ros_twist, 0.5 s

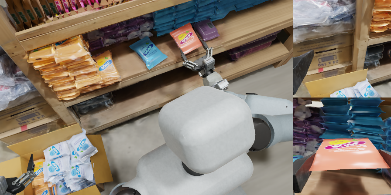R 429 -295 647, 97 1 24, -3 -99 15, 91. L 300 455 686, 89 -37 -26, -39 -92 -2, 101. Camera -57 180 1458, 39 -22 -90, -49 -87 0

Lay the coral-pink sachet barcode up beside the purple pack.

right_twist: {linear: {x: -0.058, y: -0.085, z: 0.004}, angular: {x: -0.13, y: 0.03, z: 0.00}}
right_gripper: {position: 0.051}
left_twist: {linear: {x: 0.000, y: 0.000, z: 0.000}, angular: {x: 0.00, y: 0.00, z: 0.00}}
left_gripper: {position: 0.101}
